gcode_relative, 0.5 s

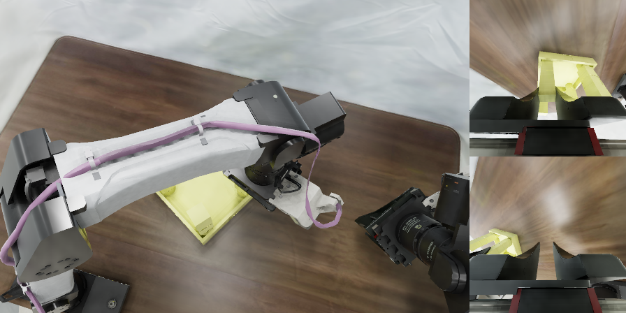R 250 -213 87, 47 18 -86, -44 -80 -41, 28. L 276 22 109, 1 -1 -100, -92 38 -1, 30. Camera 83 -15 683, 36 10 -93, 27 -96 0

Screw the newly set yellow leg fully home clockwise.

T1 G91 G1 X0.0 Y0.0 Z0.0 A0.0 B0.0 C0.0 S27.9
T2 G91 G1 X0.2 Y0.6 Z-0.2 A0.0 B0.5 C-6.5 S62.0
